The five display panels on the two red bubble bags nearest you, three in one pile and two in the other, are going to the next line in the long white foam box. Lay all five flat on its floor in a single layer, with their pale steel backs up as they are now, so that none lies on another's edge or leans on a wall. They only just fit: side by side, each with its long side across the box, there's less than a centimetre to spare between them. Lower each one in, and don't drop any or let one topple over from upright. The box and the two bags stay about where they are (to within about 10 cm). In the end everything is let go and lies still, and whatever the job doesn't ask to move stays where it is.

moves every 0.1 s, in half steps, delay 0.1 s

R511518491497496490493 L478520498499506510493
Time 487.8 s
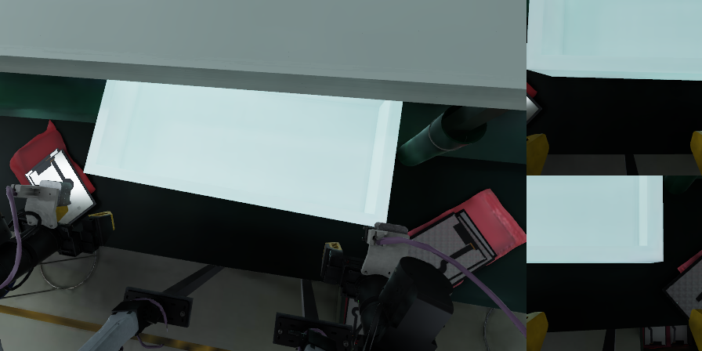C580 R531632236506589546599501486094 L393630252505588547599500488094

R525536480493490483493 L455538493499512518493
R534550471490486475490 L435552491498516526489
R542546469494484468493 L429546491502520532493
R544542471495482464490 L429540495507524536490
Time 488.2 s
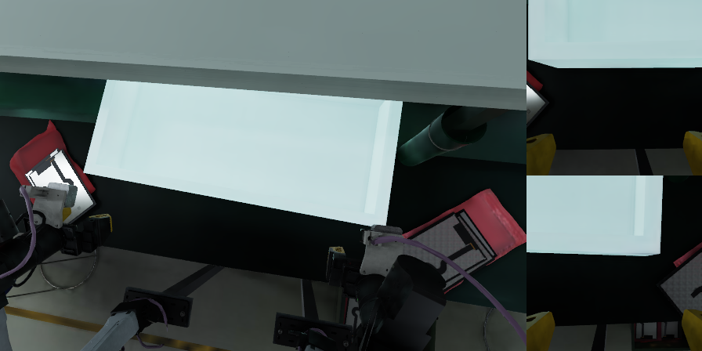C580 R534640233510591541599494491082 L386639250500591543598507484082

R544540473495480464493 L430540497509528537493
R546538476495480462490 L426540500507528538489
R548540476495480462493 L426538502507528538492
R548542476493480462490 L426538504507528538489
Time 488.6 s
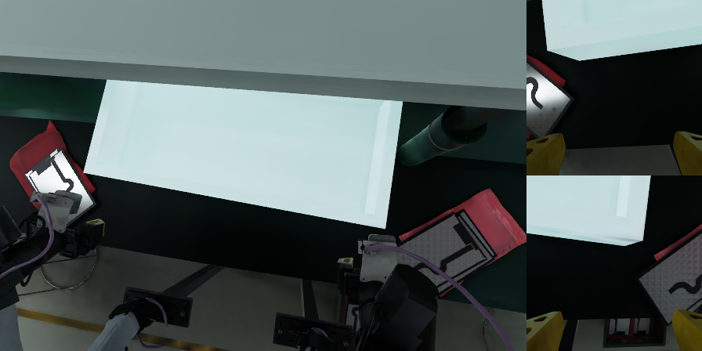C580 R539649227520590538598479500069 L375649248491590542594521474068

R548540476493480462493 L426540504507528538493
R549538478493480462490 L426538504507528540490
R549538478493480462493 L424536504507528540493
R551538478493480462490 L424536506507528540489
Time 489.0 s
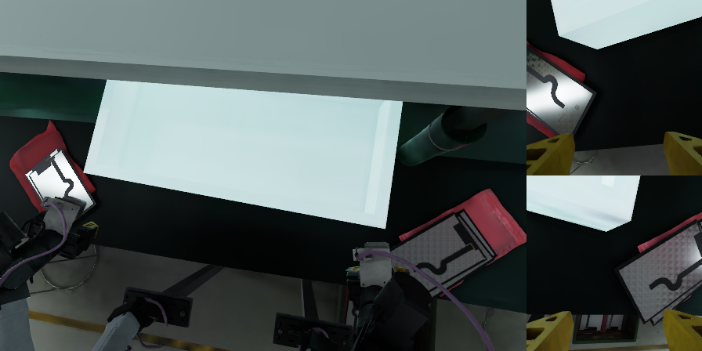C580 R545659222530589535593465510057 L364659246483589543587534463056

R551538478493480462493 L422534506507528540492
R549538478493480462490 L422534506507528540489
R549536480493480462493 L422534508507528542493
R549536480493480462490 L425534510507528540490
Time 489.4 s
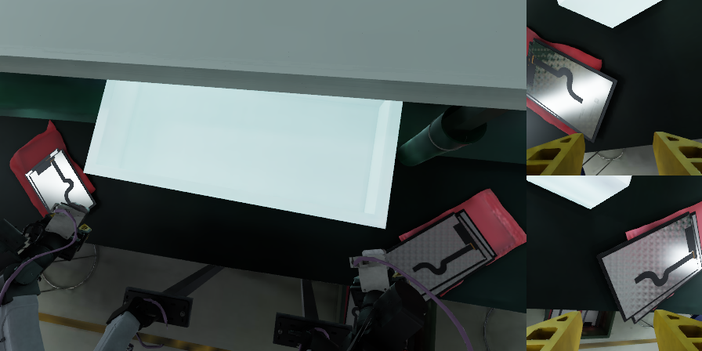C580 R551668217540585534586452519044 L352668244474586544576547455042

R551534482493480460493 L425534512507530540493
R547532484493480462490 L429532513507528538489
R543524489493482466493 L437528515507526534492
R540514493496484470500 L447520518506524528500
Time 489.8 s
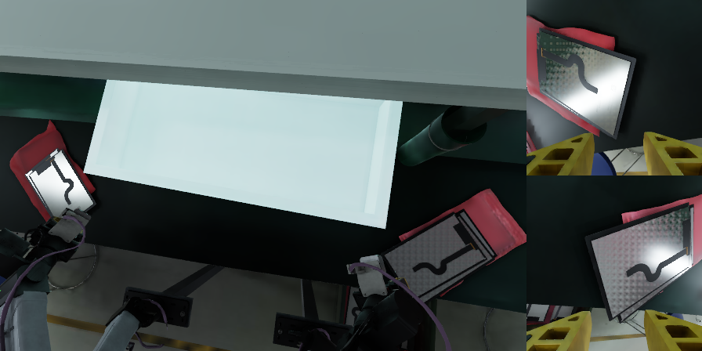C580 R556676213548581533577443528033 L343676243466582546564556448031

R530500500498488476500 L463504519508520521500
R526498500500490480493 L471502516507516517493
R522498498501492482493 L477502512507514516493
R520504495499494484500 L477510510505512512500
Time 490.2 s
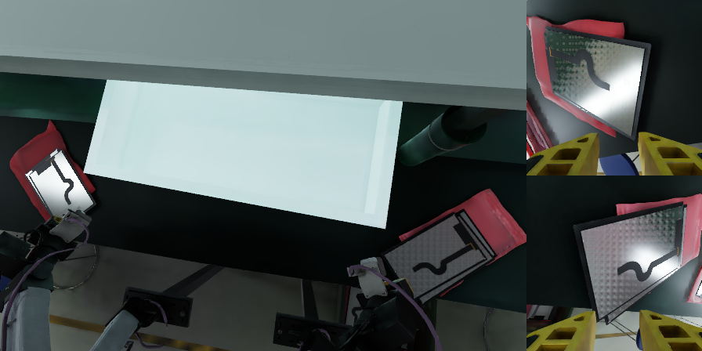C580 R560679211554576535569436533025 L337679244460577550553564444022

R516506495499492486500 L481510507505512510500
R514502497499494488500 L483508507505510508500
R514502497499494488500 L484506507505510508500
R514500499499494490500 L486508507504510506500
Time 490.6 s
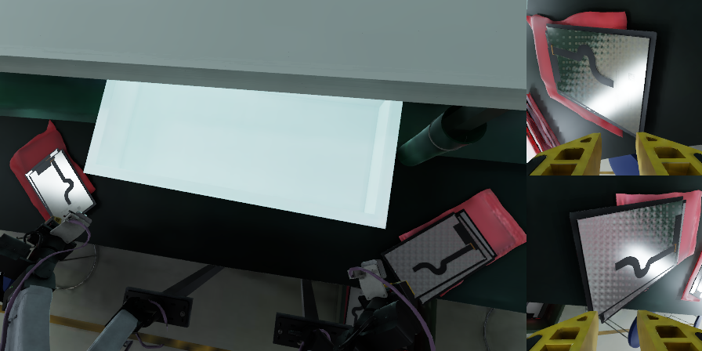C580 R562681210557574535565433536025 L334681243459575551548566442022

R514504497499494490500 L486510507504510506500
R510500499499496492500 L492506507504508504500
R504498504502496494500 L496502506504506504500
R502492506 L498498506504504502500
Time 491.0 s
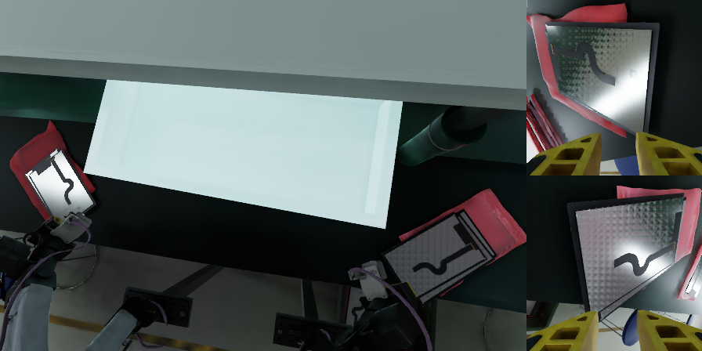C580 R563682209559573534563432538025 L332682244458574552545567441022

R502494504 L500500506
R502496502 L500500506
R500496502 L502500504
L502502504
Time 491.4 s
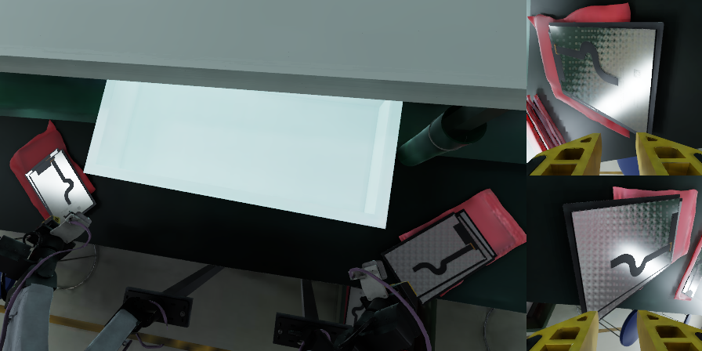C580 R563682210560572535562431538025 L332682244458573553545568442022

hold
hold
hold
hold
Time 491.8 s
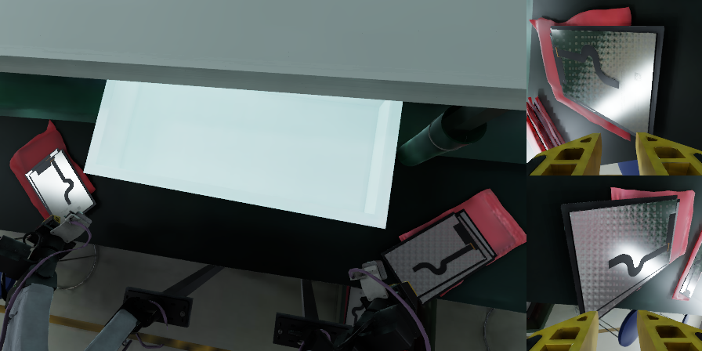C580 R563682210560572536561430538025 L332682244459573554544568442022

hold
R502530502 L496528500
R506560502 L494556504
R506568502 L492564505
R512568505 L489564509
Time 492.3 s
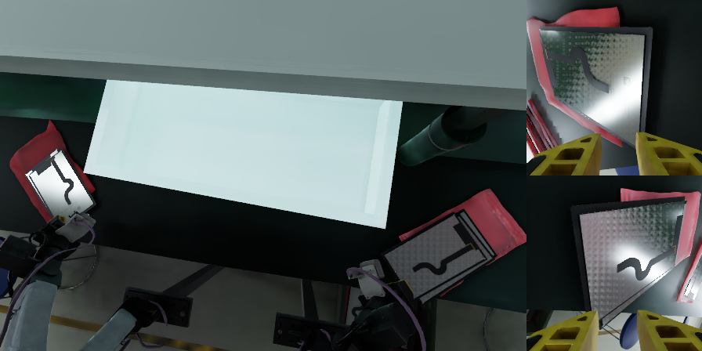C580 R562690209558574535562432539025 L333691244461576552547565440022

R519562511506500496500 L481554515505498508500
R521550512508500493500 L479544518507498510500
R523526516509500491500 L481530515507498508500
R528504522511498489500 L479512518507498510500
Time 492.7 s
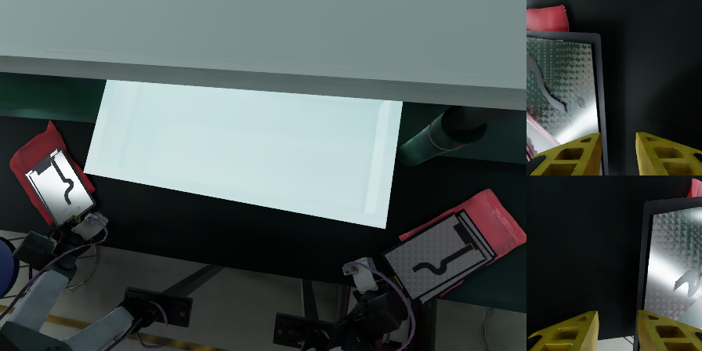C580 R562703208556576533565435541025 L332702244462577552547564440022

R532494524511500489500 L476498524507498510500
R532496520508500493500 L476498526504498506500
R532496520504500496500 L474496528
R534494522 L472498530
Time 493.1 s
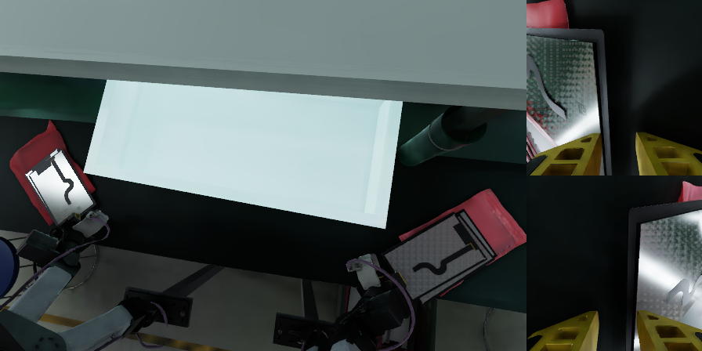C580 R566703211559573536562431538025 L329703247459573554545568442022

R525496518 L482500523
R517496511 L491500515
R510496505500500498475 L496500506498496500478
R508496503500500500475 L496500506498496500478
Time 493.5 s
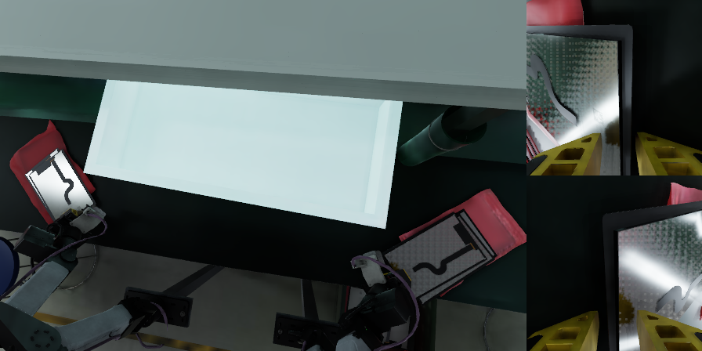C580 R569702213560571537560430537015 L327702249458572555544569443015

R502492500505500492485 L500494502506496506486
R494490494507500485486 L504486496515496511486
R496464494516500473486 L502462496526498520486
R500444496521502464490 L502440496534498526487
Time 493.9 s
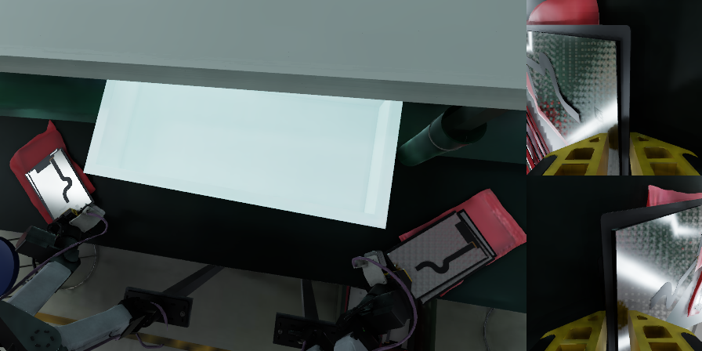C580 R570699213565564541554423534012 L327702250454567558541574447012

R508422501516502471488 L493406509532500524488
R517406507511504481490 L483382519528500522489
R531390516500504496492 L472362532515500511491
R540384521493504509494 L465354541504500502492
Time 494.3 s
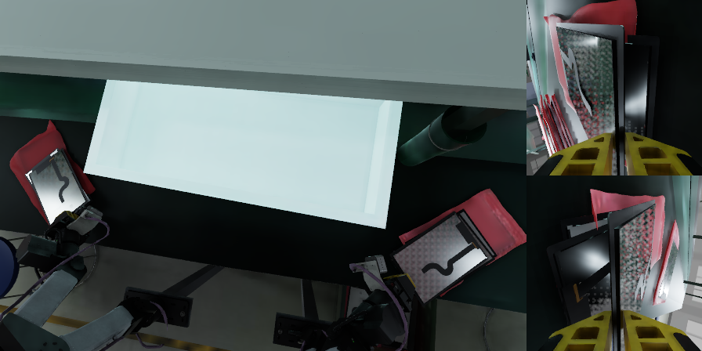C580 R571687214572551547544414527006 L327692250449557564535582455007

R548394524482504525495 L458354551489500491494
R548414520473502538500 L462372551476500480495
R525412506476502532500 L488386523476500480500
R502390496487500517500 L508398495481498481500
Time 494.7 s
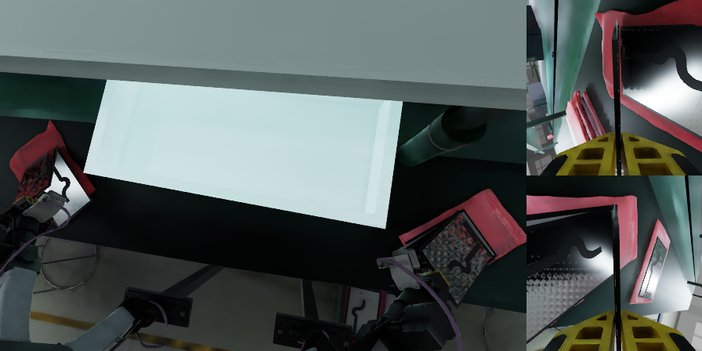C580 R581667221566563541554422533003 L317664262451560563536580452003

R483376487494500506497 L520392474487498489500
R483364485 L520366476496498496497
R485350489 L513332483504498506497
R489388493 L507356487509498511497
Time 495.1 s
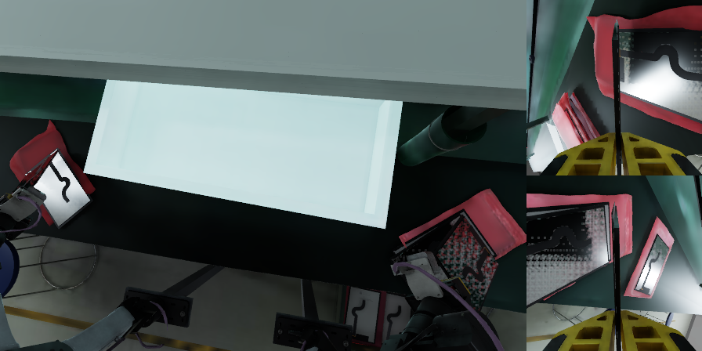C580 R579648219563568539557426536003 L319653259458571556545570444003

R491390493 L507352487511498513497
R493434492 L507396487509498509497
R498450496 L503420492507498510497
R502466502504502494497 L498444496509500511497
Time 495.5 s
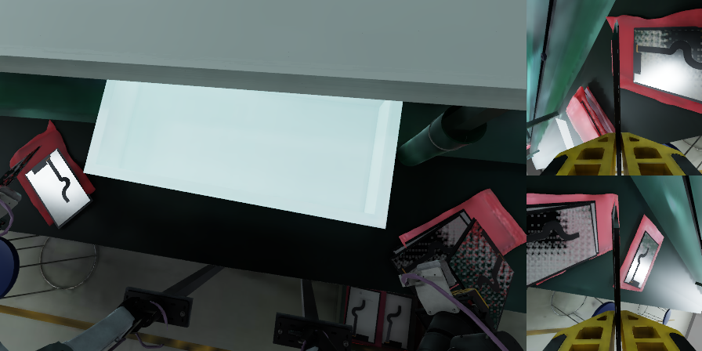C580 R578638218562569538558427536003 L321640258457570557544571445003

R506472504506502494497 L498456498509500509497
R510466505507502491497 L492452503511500513497
R513460507509502489497 L492448507513500515497
R511462509509502489497 L490446507513500515497
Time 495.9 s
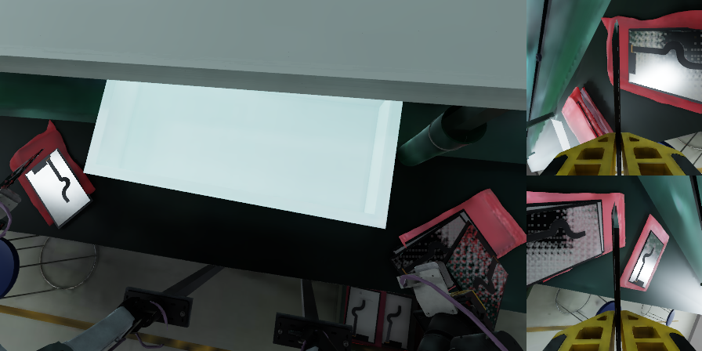C580 R577638217561570537559428537003 L321641257459572555545569444003

R511472507507502489497 L490450507513500515497
R508484505506502494497 L492456505511500513497
R506490504504500496497 L496470502507500510497
R504492502 L496488502
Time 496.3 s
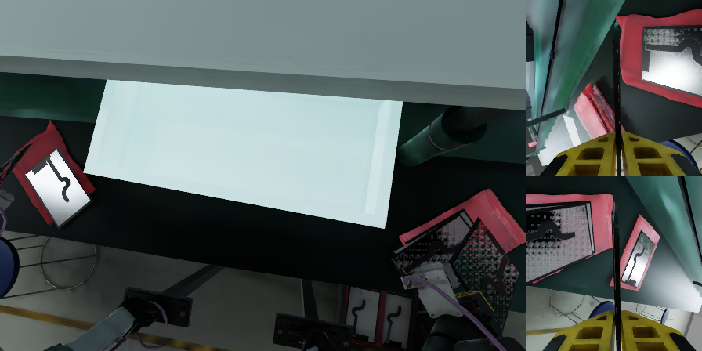C580 R578636218563567539557426535003 L321634258454566559541575448003

R502494502
R502496500 L498508500
L500510500
L500508500
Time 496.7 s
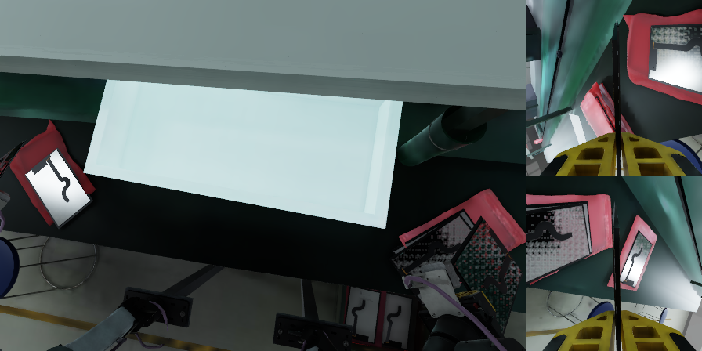C580 R578635218564566539556425535003 L320633258454565560540576448003

L500508500
L500508500
L500508500
L500508500
L500508500
L500508500
R475498518500490500497 L527506512500510498497
R453496538500480500497 L556506524500520498497
R432496551500472500497 L581506534500528498497
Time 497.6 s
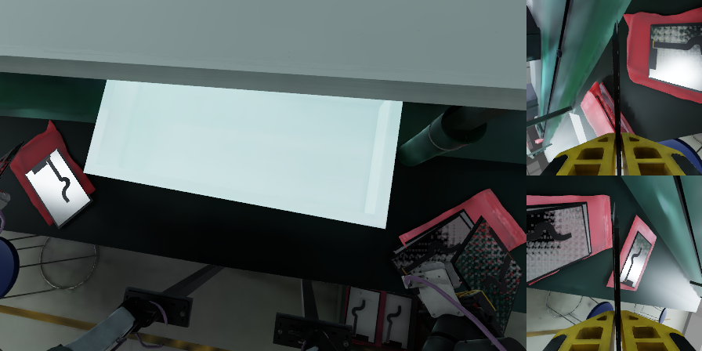C580 R576635221563566542555425537003 L322633259454566560539576447003

R424498554500470500497 L597504537500534496497
R424504550498472502497 L601498533502536496497
R425508548496472504497 L600496529502534496497
R427512546494474504497 L600502529500534496497
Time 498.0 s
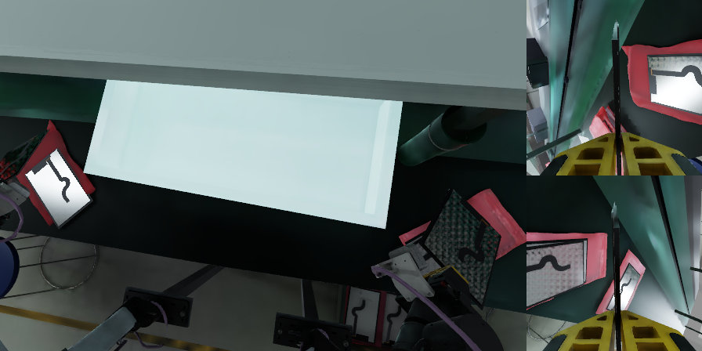C580 R564632232554564555545423545003 L335633266464565567529576442003

R429512543494474504497 L602506528500536494497
R429510543494474502497 L602508528498536494497
R431508545494474502497 L602508526498536494497
R433510547494474502497 L602508524498536494497
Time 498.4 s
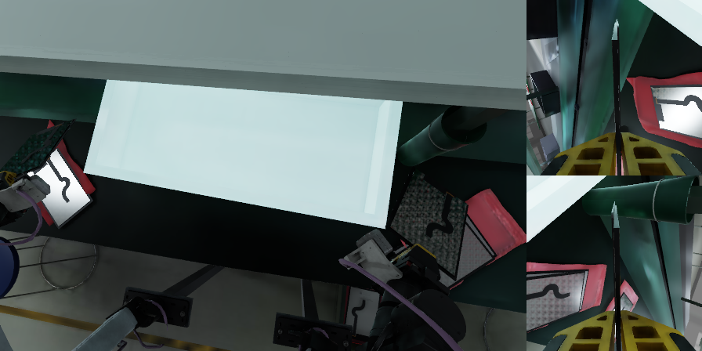C580 R551632240543564564536423552003 L349632273476565572518576437003

R434514549494476502497 L602506524500536494497
R434514549494476502497 L600504523500534494497
R434512551494474502497 L600502523500534494497
R436506553496474500497 L600502523498534494497
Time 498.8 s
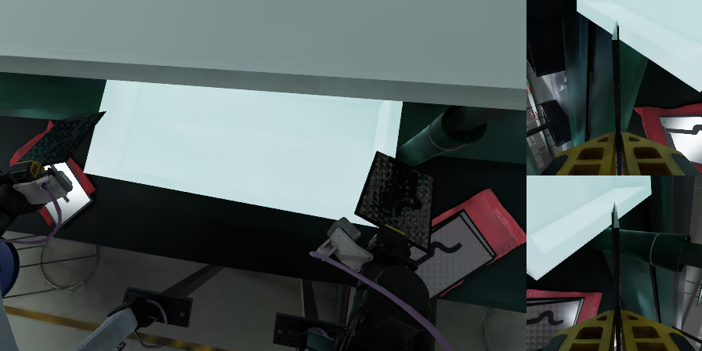C580 R540633249532565569528424559003 L363632278489565575507576435003

R436504555498474500497 L598502525498536494497
R434508559498470500497 L596504529498536496497
R435512563498466500497 L591504537500538496497
R447524570498470500497 L580518548500534496497
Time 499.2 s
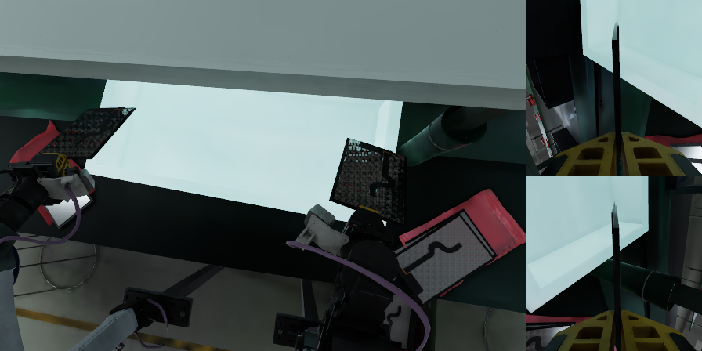C580 R530633257522566572519425563003 L377633283502566575496575434003

R455536574500472500497 L570530557500530494497
R474548574500480500497 L549540565502520496497
R489558573500488500497 L535546568504512496497
R503568570500492498497 L519548569506506496497
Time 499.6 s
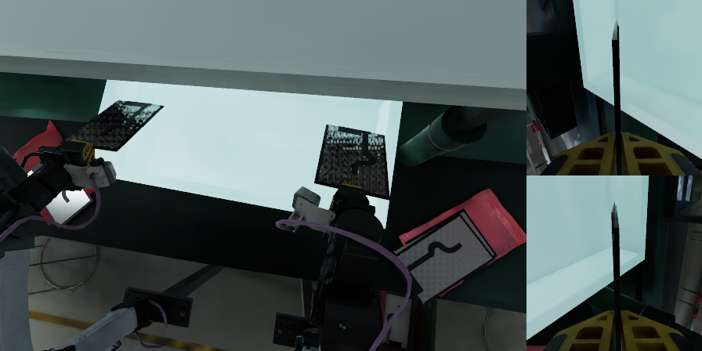C580 R525638268514566574513425564003 L386640292511568572489573433003

R509580566 L511556569506504496497
R515586561 L505568568
R517586561 L505576568
R520578557 L505572562
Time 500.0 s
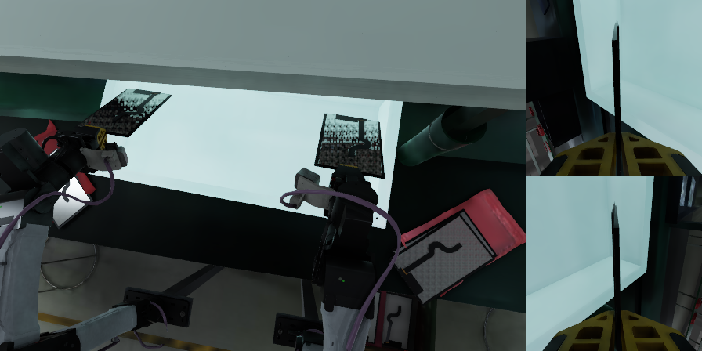C580 R527648279513566574511425565003 L386649302512567573488574434003

R520570549 L506562554
R515562539 L505550544
R508546523 L506532530
R505544518 L506528524
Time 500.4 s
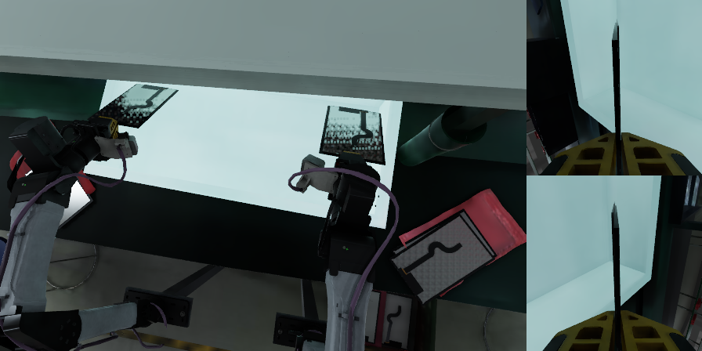C580 R530655286514565575511424564003 L386657309512567574487575435003

R505544514 L508526521
R507550514 L508528521
R507552512494498502497 L505530520
R507548508494498502497 L505524518
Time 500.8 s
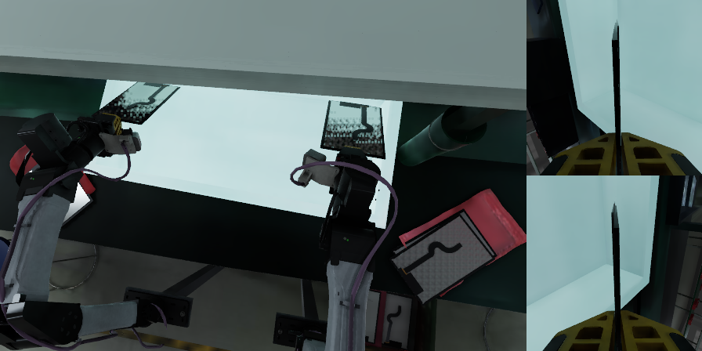C580 R531657289514564576511423563003 L386660312512566574487575435003

R505546508494498502497 L505520518
R504546506494498502497 L505516518
R504548506492498501497 L505516520
R502542502492498501497 L507510516
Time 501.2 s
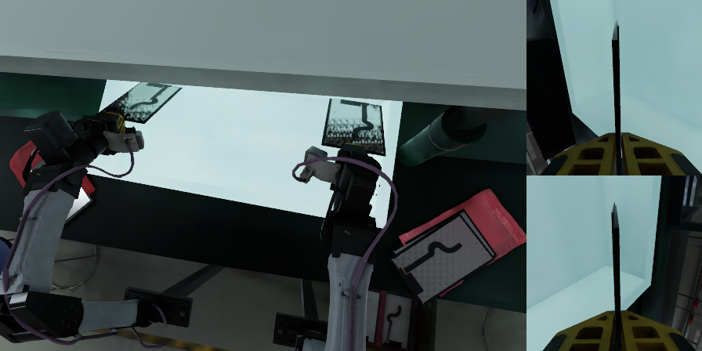C580 R531659291514564576511423563003 L386662313512567573488574434003

R502538498492498501497 L507504514
R502530496494498500497 L507498510
R502528496494498500497 L507496510
R502530496494498502497 L507496510
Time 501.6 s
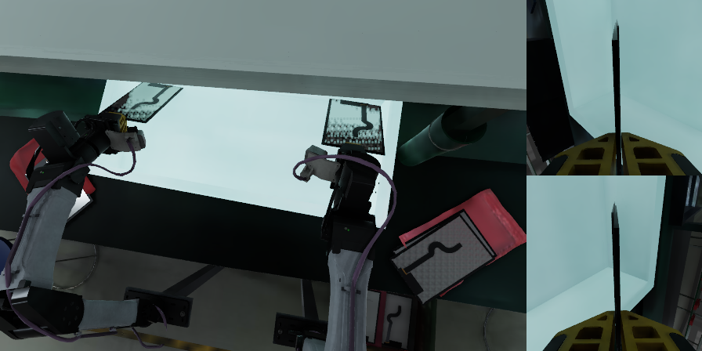C580 R531660291514564576511423563003 L386664314512567573488574434003

R502530494494498502497 L507498508
R500526494494498502497 L507498508
R498516494 L504498504
R498504498
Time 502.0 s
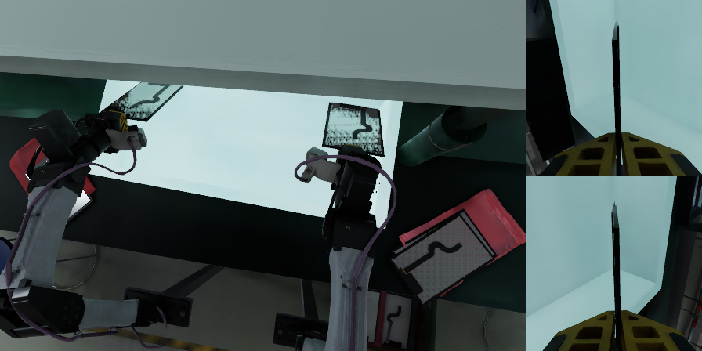C580 R532664291513566574511425565003 L386664315513566574489575435003

hold
hold
hold
hold
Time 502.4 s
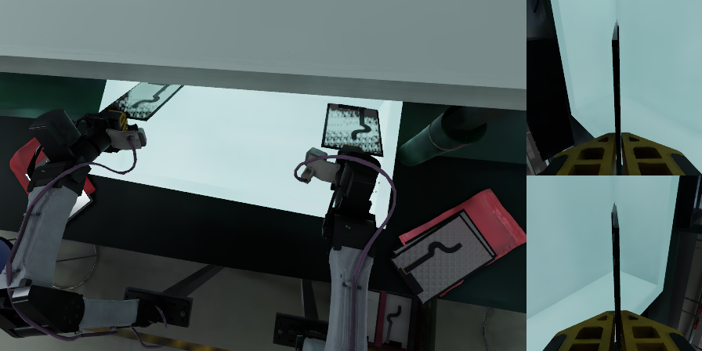C580 R531664291512566574511425565003 L386663315513566574489575435003

hold
R510498503500498500497 L489504513
R519498509500496500497 L476508526500500500497
R517504509 L480514522
R509508511 L485522509
R501508512 L488522499
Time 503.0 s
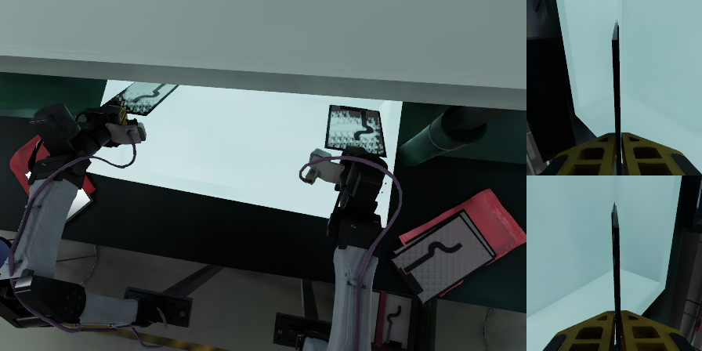C580 R534666291511567573511426566003 L385665319513566574490575435003

R501508510 L490522497
R501504516 L492518503
R503504520 L495518510
R503504520 L495518510
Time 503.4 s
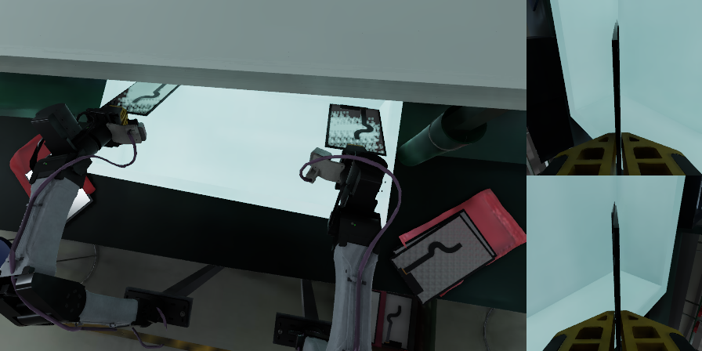C580 R534668292511567574510426566003 L385666319513566574490575434003

R501498518 L495512510
R501498516502500498514 L494508506502500502514
R501504512502500498506 L494514502502500502506
R501522512494500500512 L494530502494500502512
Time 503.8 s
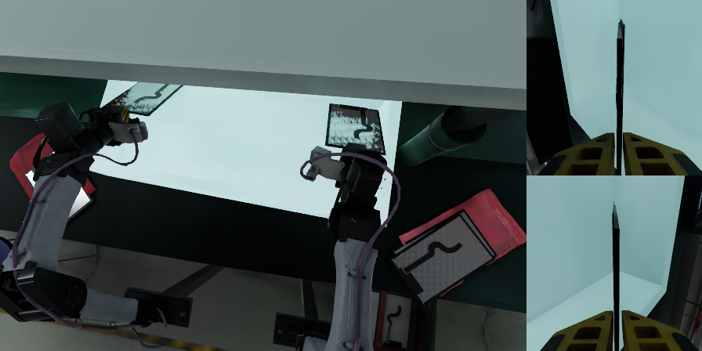C580 R534668293511565575510424565012 L385666321513564575490576436012

R499544510486500501506 L494556496482500503506
R498568500476500504521 L493584484472498504522
R495580488470500504517 L492606473464498505517
R492590475466500505525 L493622454456498505524
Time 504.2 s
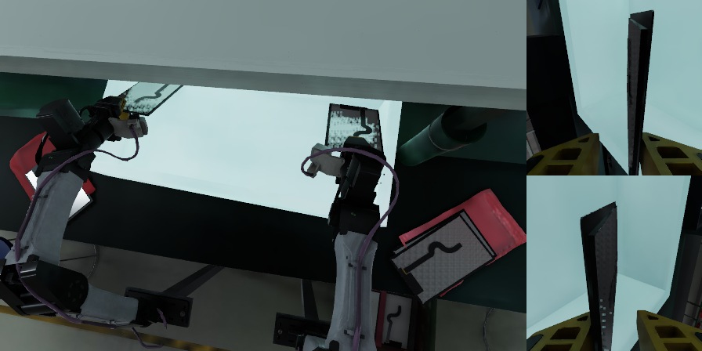C580 R535674295510569572510427568033 L384669324513566574489576435033

R491596465464500505517 L492628444454500507516
R491588463466500505508 L492614442458500507509
R491594459466500505507 L492614442460500507508
R491600457466500503507 L492618440460500507508
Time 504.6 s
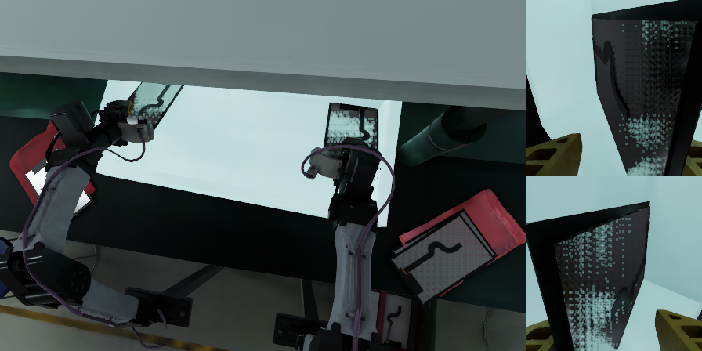C580 R534682293509575565511434574052 L384679321512573567488568428052

R491588461470500502500 L494610442462500507500
R491580465470500502508 L494608442460500505508
R492568471470500502508 L496598446460500505507
R492558471460500503520 L496584448452500508520
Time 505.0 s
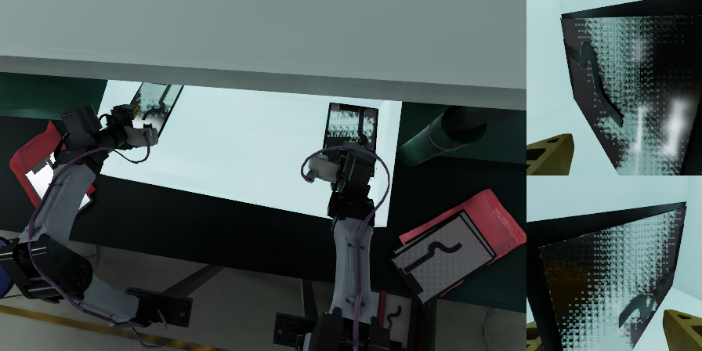C580 R534691290508580559512441579063 L383688319511579561487562422063

R494546470448500506516 L496570450443500510517
R494532468444500506522 L496552448441500510523
R493526458444500506515 L495546438439500511514
R490530445444500504508 L494548424436500509507
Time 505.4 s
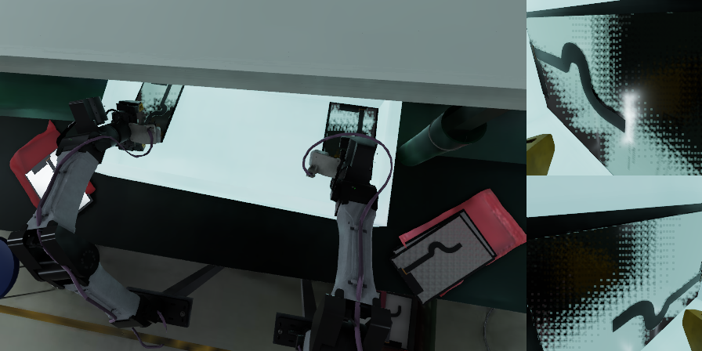C580 R534694292505589546514454588093 L383691321508587548486549414093

R487538431440500505500 L493556412434500509500
R487520431446500504500 L493538410438502509500
R487496433452500504500 L496514414444502506500
R488492441462500503500 L498510420454502505500
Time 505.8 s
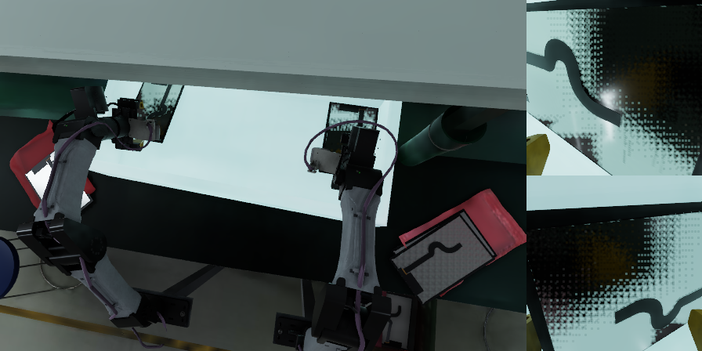C580 R534694289504595531515469594093 L382691318505594534486534407093

R488500451470500502500 L501518428462502503500
R488520449470500502500 L503534430464504503500
R488528447470500502500 L503536438468504502500
R488526453472500502500 L502534442470504502500
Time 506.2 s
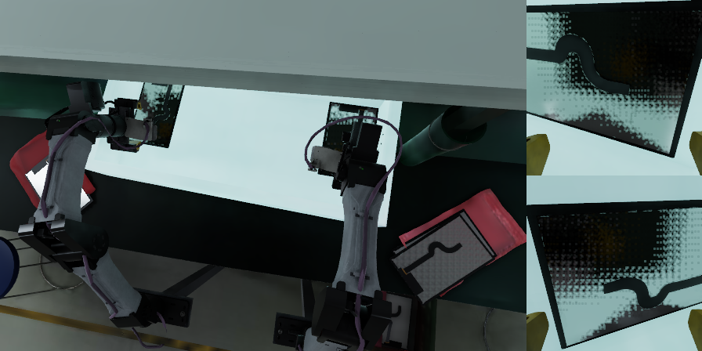C580 R534690289503595530515470594093 L382688317504595531486531406093

R489524457474500500500 L500536442470504502500
R489522461476498500500 L500536446472502502500
R489518465480498502500 L501532454476502502500
R492512473486500501500 L501526462482502499500
